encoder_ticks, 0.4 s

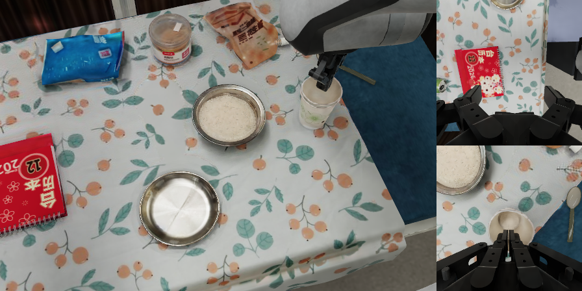R joints -7 5 1 -142 0 145 -91, 466 -298 122, -2 1 -100, 64 -77 -2, 2. L joints 0 -41 -1 -154 0 113 45, 327 244 309, -1 2 -100, -100 2 1, 85. Camera 6 25 814, 47 -13 -87, -25 -97 1
1965,2099,2064,431,2054,3701,1008,2,2044,1582,2039,297,2051,3330,2561,85

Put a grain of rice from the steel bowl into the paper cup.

1964,2129,2061,417,2048,3759,1010,0,2044,1582,2039,297,2051,3330,2561,85
